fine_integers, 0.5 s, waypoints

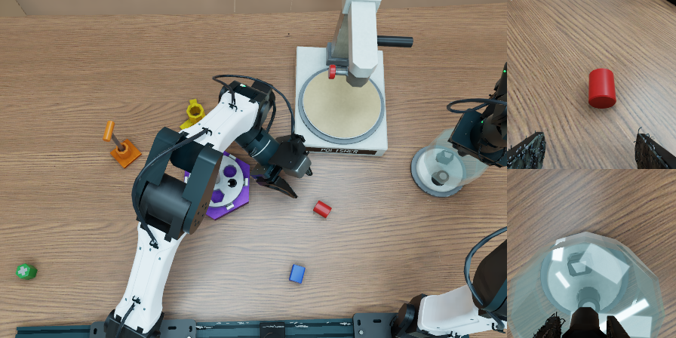R 332 -381 134, 20 -13 -97, -54 -84 0, 24. L 295 -62 50, -51 -68 -52, -81 58 4, 54. Camera 26 45 903, 33 -1 -94, -3 -100 1
33206,-38061,13426,29310,-8515,3508,2392,29475,-6181,4957,10123,-19159,5202,5360

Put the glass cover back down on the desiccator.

33159,-37426,10729,29566,-8043,3096,0,27993,-7268,3126,9033,-19411,5334,5420
